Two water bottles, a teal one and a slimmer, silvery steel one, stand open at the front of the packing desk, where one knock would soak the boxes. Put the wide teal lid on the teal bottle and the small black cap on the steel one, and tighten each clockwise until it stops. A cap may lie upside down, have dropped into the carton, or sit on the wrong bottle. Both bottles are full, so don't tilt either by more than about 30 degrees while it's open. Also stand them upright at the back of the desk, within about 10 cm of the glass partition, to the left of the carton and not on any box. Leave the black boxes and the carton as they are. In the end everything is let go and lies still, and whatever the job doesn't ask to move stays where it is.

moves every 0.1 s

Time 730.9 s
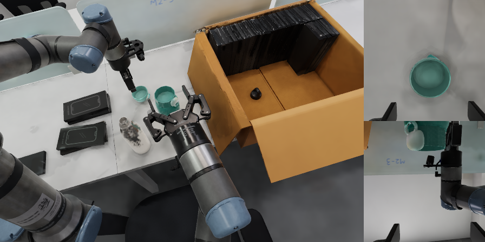C562 R479604326460500592408500460087 L430668383500600499540499408088

hold
L502506501
L504513501
L509530503
L513546504
L512553504
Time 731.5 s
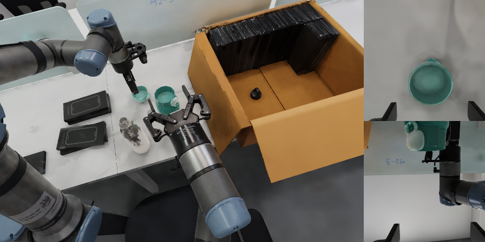C562 R479604326460500592408500460087 L432673384500600500540499408088

L509556503
L506548501
L503540500
L501527500
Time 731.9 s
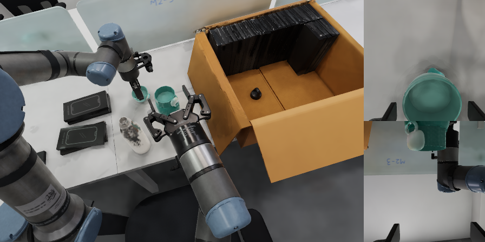C562 R479604326460500592408500460087 L434685384500600500540500408088

L500517500
L500510500
L500505500
L500503500500500501460
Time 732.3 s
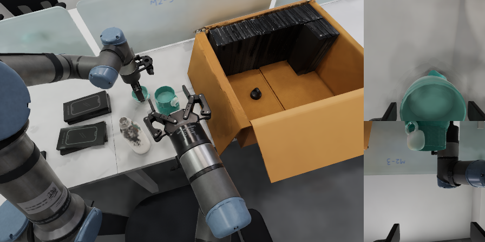C562 R479604326460500592408500460087 L434688384500600500540499408088

L500502500500500501460
L500501499500500501460
hold
L500499500501500500460
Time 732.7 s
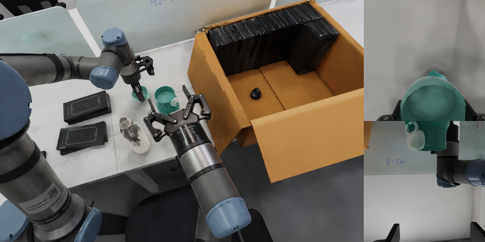C562 R479604326460500592408500460087 L434688384499600500540500408072

L500499500500500500460
L500499500500500500460
L500491499500500500460
L500482499
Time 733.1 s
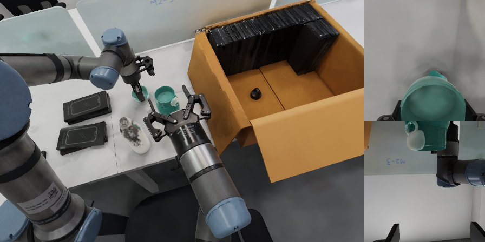C562 R479604326460500592408500460087 L434688384499600500540500408072

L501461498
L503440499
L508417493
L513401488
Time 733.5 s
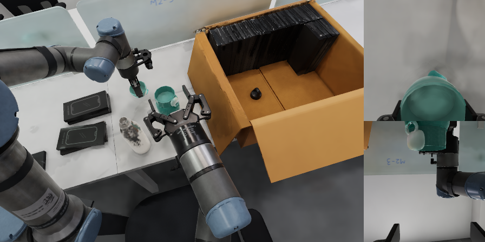C562 R479604326460500592408500460087 L434679383499600499540500408072

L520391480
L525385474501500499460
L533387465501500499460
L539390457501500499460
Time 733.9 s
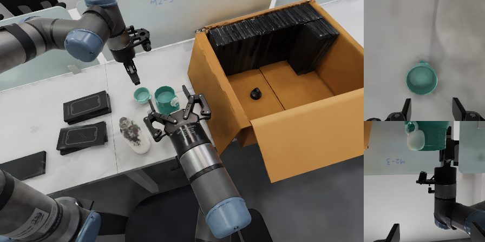C562 R479604326460500592408500460087 L440650378499600500540500408053

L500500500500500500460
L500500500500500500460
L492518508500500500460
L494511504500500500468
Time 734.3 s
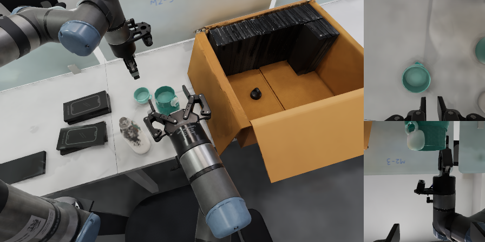C562 R479604326460500592408500460087 L442647376499600500540500408014

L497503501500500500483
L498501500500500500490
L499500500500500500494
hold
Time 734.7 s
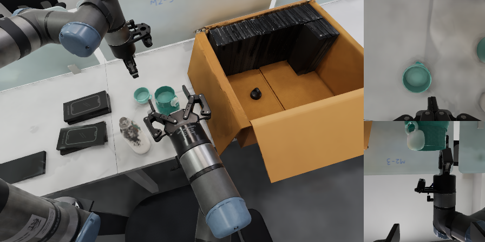C562 R479604326460500592408500460087 L442647376499600500540500408000

hold
hold
L497505502500500500540
L494511504500500499540
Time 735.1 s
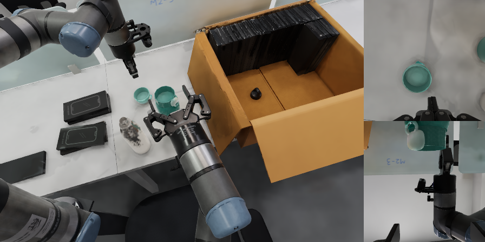C562 R479604326460500592408500460087 L442647376499600500540500408000

L486526509500500499540
L479539514500500499540
L477551515500500500540
L478559515500500500540
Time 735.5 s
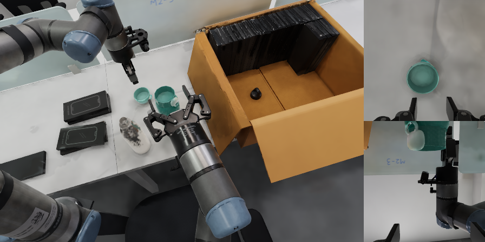C562 R479604326460500592408500460087 L437656379500600500540500408041

L483555511500500500540
L489548507500500500540
L494533504500500500537
L497521502500500500523
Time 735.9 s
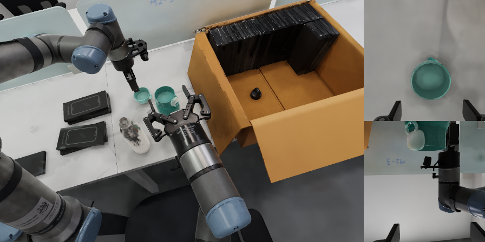C562 R479604326460500592408500460087 L434667382500600500540500408079

L499511501500500500510
L499506500500500500508
L500503500
hold
